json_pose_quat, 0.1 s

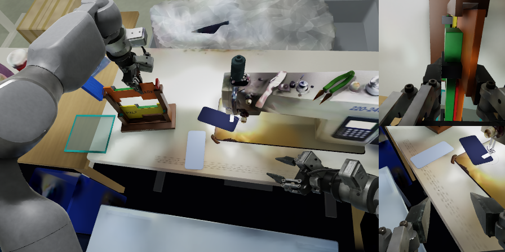R 378 -107 154, 40 68 -61, 86 -51 0, 51. L 629 316 191, 0 0 -100, -100 -8 0, 25. Camera 154 -2 870, 44 18 -88, 8 -98 -16
{"right": {"position": [0.378, -0.107, 0.154], "rotation": [0.218, -0.782, -0.442, -0.381], "gripper": 0.051}, "left": {"position": [0.629, 0.316, 0.191], "rotation": [0.001, 0.735, -0.678, 0.001], "gripper": 0.025}}

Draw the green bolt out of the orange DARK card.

{"right": {"gripper": 0.050}, "left": {"position": [0.629, 0.315, 0.206], "rotation": [-0.001, 0.736, -0.677, 0.002], "gripper": 0.000}}
